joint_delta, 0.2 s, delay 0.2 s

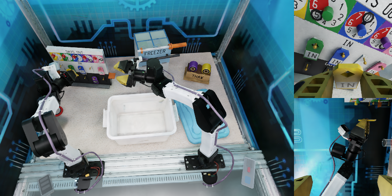R joints 37 108 78 29 -40 89, 366 111 302, 22 98 0, 1 0 -100, 73. L joints 22 89 55 14 40 -17, 450 373 218, 91 -32 -28, -15 -86 48, 30. Camera -183 2 945, 53 -3 -85, -5 -100 0

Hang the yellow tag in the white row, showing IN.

R500500500500500500501 L539579557482487664494
